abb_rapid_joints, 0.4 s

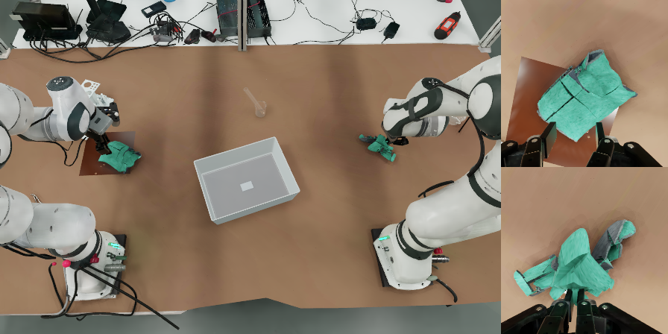R joints 4 8 -10 -155 -1 164 -112, 411 -573 48, 1 0 -100, 95 30 1, 9. L joints -3 -7 1 -160 1 153 71, 380 531 100, -1 0 -100, -95 -30 1, 48. Camera -236 19 1145, 44 -2 -90, -3 -100 1
T_ROB_R: MoveAbsJ [4.4,8.3,-9.9,-154.9,-1.0,163.7,-111.6], vmax, fine, tool0;
T_ROB_R: g_MoveTo 8.9;
T_ROB_L: MoveAbsJ [-2.8,-6.6,1.4,-159.9,1.4,152.9,71.3], vmax, fine, tool0;
T_ROB_L: g_MoveTo 47.8;

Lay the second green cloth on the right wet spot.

T_ROB_R: MoveAbsJ [4.4,6.2,-10.3,-155.0,-1.6,161.7,-111.4], vmax, fine, tool0;
T_ROB_R: g_MoveTo 0.0;
T_ROB_L: g_MoveTo 47.3;
